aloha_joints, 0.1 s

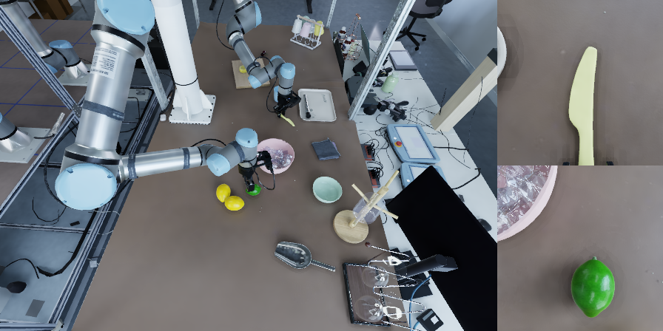R joints 55 -104 110 -66 124 26, 379 -593 101, 0 -1 -100, 32 -95 0, 76. L joints -34 -157 -49 -106 -113 -20, 553 -30 14, 0 0 -100, -72 -70 0, 36. Camera 421 -1127 1002, -4 57 -82, 100 7 0
[-0.586, -2.735, -0.853, -1.848, -1.966, -0.345, 0.41, 0.956, -1.818, 1.917, -1.151, 2.172, 0.456, 0.86]

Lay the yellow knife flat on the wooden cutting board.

[-0.587, -2.735, -0.852, -1.849, -1.966, -0.345, 0.00, 0.956, -1.818, 1.917, -1.151, 2.172, 0.456, 0.86]
